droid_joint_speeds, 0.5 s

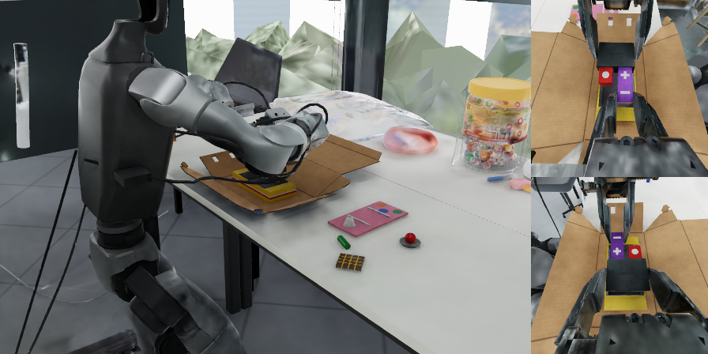R joints -52 -55 44 -1 34 20 60, 274 -47 71, -1 79 -62, 100 1 0, 56. L joints -46 50 -37 -15 -26 39 -53, 260 20 64, 3 -73 -68, -100 -3 -1, 20. Camera -351 -951 479, 52 77 -37, 83 -56 -1

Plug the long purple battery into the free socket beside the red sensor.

[0.00, 0.00, 0.00, 0.00, 0.00, 0.00, 0.00, 0.53, 0.02, 0.03, 0.02, 0.00, 0.00, -0.02, -0.02, 0.94]
